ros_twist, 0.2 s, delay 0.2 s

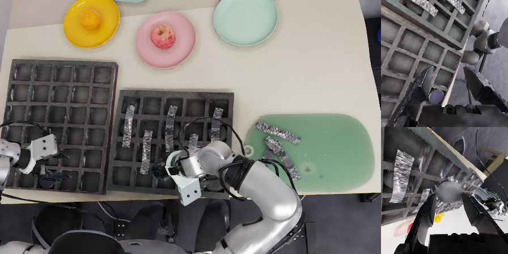R 219 -14 112, 2 58 -81, -49 71 50, 47. L 220 250 109, -9 -49 -87, -89 -36 29, 57. Camera 147 -203 867, 22 16 -96, 2 -99 -16

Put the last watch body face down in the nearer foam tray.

right_twist: {linear: {x: -0.026, y: 0.013, z: -0.023}, angular: {x: -0.50, y: -0.19, z: 0.15}}
right_gripper: {position: 0.037}
left_twist: {linear: {x: -0.030, y: 0.114, z: -0.029}, angular: {x: 0.56, y: 0.10, z: 0.18}}
left_gripper: {position: 0.058}
